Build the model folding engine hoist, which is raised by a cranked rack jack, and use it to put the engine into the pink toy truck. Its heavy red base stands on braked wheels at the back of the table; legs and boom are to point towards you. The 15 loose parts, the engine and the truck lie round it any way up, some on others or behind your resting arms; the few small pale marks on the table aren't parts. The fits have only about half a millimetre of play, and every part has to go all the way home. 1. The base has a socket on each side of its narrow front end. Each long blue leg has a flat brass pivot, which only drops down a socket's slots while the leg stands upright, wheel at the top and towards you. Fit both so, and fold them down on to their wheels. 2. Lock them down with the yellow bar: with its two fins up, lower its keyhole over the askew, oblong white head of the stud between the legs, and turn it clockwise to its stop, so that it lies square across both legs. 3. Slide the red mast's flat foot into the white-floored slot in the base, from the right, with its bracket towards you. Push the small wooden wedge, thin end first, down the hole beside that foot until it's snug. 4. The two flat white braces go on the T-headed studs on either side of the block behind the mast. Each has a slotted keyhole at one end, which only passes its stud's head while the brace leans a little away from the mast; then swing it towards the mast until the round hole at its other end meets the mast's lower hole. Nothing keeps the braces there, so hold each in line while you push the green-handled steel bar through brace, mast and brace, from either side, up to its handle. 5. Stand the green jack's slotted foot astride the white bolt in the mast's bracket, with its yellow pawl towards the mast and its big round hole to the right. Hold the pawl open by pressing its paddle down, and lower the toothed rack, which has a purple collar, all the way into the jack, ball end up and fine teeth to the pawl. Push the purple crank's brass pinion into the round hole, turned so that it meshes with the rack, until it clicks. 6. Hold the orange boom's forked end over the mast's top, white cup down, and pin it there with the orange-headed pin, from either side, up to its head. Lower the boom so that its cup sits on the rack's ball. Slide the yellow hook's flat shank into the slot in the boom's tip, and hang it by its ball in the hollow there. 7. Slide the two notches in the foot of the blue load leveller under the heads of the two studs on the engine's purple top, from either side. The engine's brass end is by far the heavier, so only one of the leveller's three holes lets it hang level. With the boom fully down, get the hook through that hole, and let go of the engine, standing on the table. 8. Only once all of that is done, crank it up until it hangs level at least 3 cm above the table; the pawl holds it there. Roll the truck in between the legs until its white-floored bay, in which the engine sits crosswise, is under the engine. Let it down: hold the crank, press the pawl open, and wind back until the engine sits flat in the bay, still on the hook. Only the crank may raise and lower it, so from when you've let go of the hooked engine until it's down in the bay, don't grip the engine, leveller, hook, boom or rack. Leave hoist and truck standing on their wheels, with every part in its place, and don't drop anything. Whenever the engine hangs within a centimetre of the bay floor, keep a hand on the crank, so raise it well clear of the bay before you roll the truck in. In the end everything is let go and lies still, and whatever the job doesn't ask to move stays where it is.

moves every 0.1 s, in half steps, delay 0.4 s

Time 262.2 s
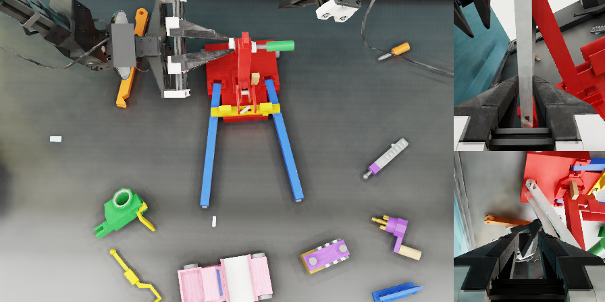C575 R515661347447584489521500402019 L498674337599490497502545411012

L509498499
L508496497
L509496496
L508496497
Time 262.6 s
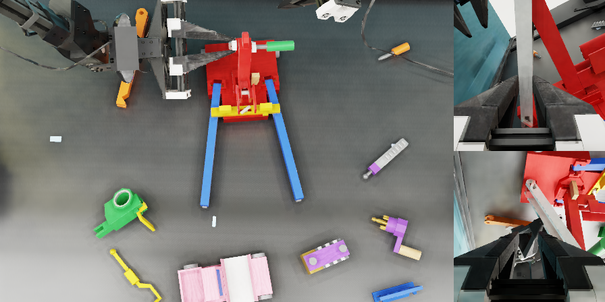C575 R515661347447584489521500402018 L499674337600492498502546411012

L506496498
L504496499
L504498499
L503498498
